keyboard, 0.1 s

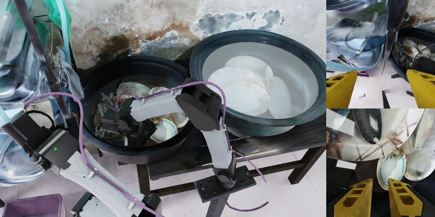R -57 876 628, 25 86 45, 62 -50 60, 27. L -314 633 475, -27 55 79, 94 -2 34, 93. Camera 945, 0 76 65, 100 0 0

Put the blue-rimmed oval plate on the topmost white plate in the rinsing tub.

R> d1 f9 w1 x1
